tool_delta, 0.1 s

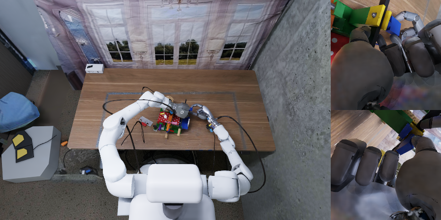R 196 1233 680, -96 25 15, -21 -22 -95, 27, tips -65 -142 233, -62 -177 233, -26 -135 139, -12 -143 129, 5 -151 122. L 140 1233 659, 23 74 64, 96 -7 -27, 15, tips -66 155 217, -65 178 216, -32 147 125, -13 153 117, 9 153 118. Camera 1335, 1 88 48, 100 -1 0

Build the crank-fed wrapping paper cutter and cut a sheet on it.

R498503506499500499474t500500500i500500500r500500500 L500500500500500500502i500500500m500500500
